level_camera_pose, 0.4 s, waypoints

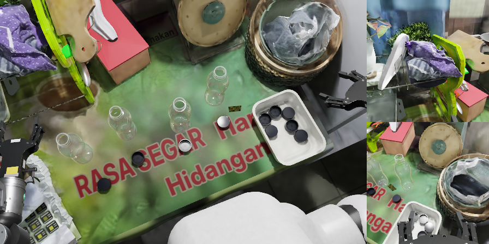R 367 813 330, -59 58 55, 69 1 73, 70. L -376 792 224, -11 27 96, 99 0 12, 70. Camera 1104, 0 96 28, 100 0 0
R592703332441558555569501573070 L406698306489527596599500512070

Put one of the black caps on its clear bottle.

R564733330437565543562508578070
